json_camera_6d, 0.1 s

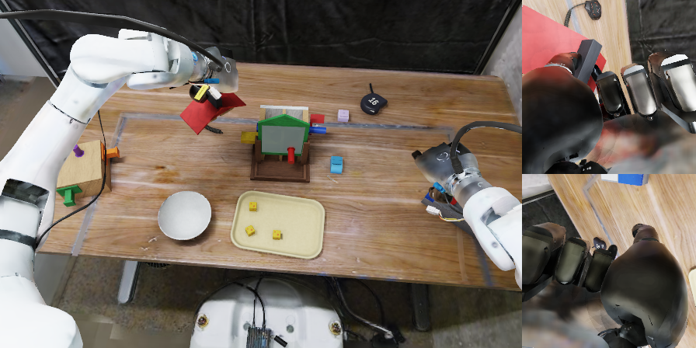R 360 11 765, 23 25 94, 11 95 -28, 35, tips 3 -135 244, 3 -179 244, 13 -139 144, 30 -147 140, 45 -146 122. L -115 -183 827, -37 5 93, 76 -55 34, 14, tips -36 147 235, -37 170 235, -17 145 149, 0 151 138, 18 158 128. Camera 900, 0 -52 -86
{"right": {"position": [0.360, 0.011, 0.765], "rotation": [0.967, -0.165, -0.195, 0.108, 0.955, -0.277], "gripper": 0.035, "thumb": [0.003, -0.135, 0.244], "index": [0.003, -0.179, 0.244], "middle": [0.013, -0.139, 0.144], "ring": [0.030, -0.147, 0.140], "little": [0.045, -0.146, 0.122]}, "left": {"position": [-0.115, -0.183, 0.827], "rotation": [-0.526, -0.835, -0.164, 0.764, -0.548, 0.340], "gripper": 0.014, "thumb": [-0.036, 0.147, 0.235], "index": [-0.037, 0.170, 0.235], "middle": [-0.017, 0.145, 0.149], "ring": [0.000, 0.151, 0.138], "little": [0.018, 0.158, 0.128]}}

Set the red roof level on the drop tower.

{"right": {"position": [0.360, 0.010, 0.765], "rotation": [0.967, -0.164, -0.194, 0.107, 0.955, -0.276], "gripper": 0.036, "thumb": [0.003, -0.135, 0.244], "index": [0.003, -0.179, 0.244], "middle": [0.013, -0.139, 0.144], "ring": [0.030, -0.147, 0.139], "little": [0.045, -0.146, 0.122]}, "left": {"position": [-0.082, -0.198, 0.817], "rotation": [-0.439, -0.889, -0.132, 0.847, -0.458, 0.271], "gripper": 0.000, "thumb": [-0.036, 0.147, 0.235], "index": [-0.037, 0.170, 0.235], "middle": [-0.017, 0.145, 0.149], "ring": [0.000, 0.151, 0.138], "little": [0.018, 0.158, 0.128]}}
